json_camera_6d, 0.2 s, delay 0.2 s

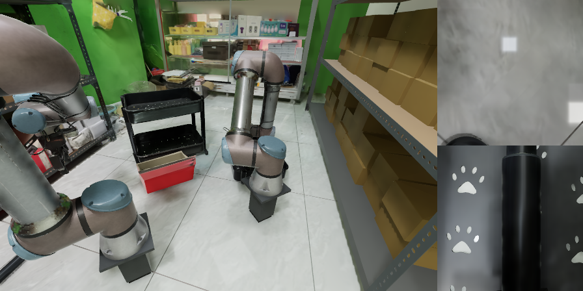R 174 77 1404, 0 85 53, 99 -9 14, 28. L -638 94 817, 0 85 53, 44 47 -76, 87. Camera 835, 0 -85 -53
{"right": {"position": [0.174, 0.077, 1.404], "rotation": [-0.169, -0.522, 0.836, 0.986, -0.091, 0.143], "gripper": 0.028}, "left": {"position": [-0.638, 0.094, 0.817], "rotation": [0.896, -0.238, 0.375, 0.444, 0.475, -0.760], "gripper": 0.087}}

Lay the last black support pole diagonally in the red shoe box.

{"right": {"position": [0.174, 0.052, 1.388], "rotation": [-0.169, -0.524, 0.835, 0.986, -0.091, 0.142], "gripper": 0.000}, "left": {"position": [-0.638, 0.094, 0.817], "rotation": [0.896, -0.237, 0.375, 0.444, 0.474, -0.760], "gripper": 0.088}}
